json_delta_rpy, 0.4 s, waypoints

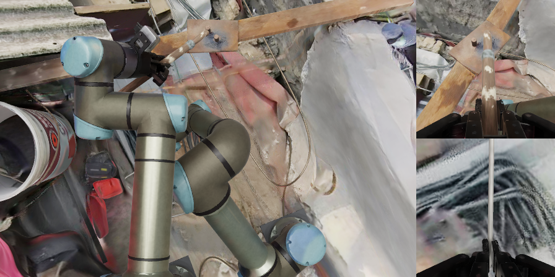R 594 101 -41, 17 2 -99, 93 -34 15, 6. L 571 -12 536, 14 -48 -87, -95 -30 2, 22. Camera 172 21 1499, 18 -7 -98, -37 -93 0

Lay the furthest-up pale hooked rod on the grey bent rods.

{"right": {"position": {"x": -41.7, "y": -56.0, "z": 127.1}, "rotation": {"roll": -1.5, "pitch": 1.6, "yaw": 1.2}, "grip": 0.00}, "left": {"grip": 0.00}}
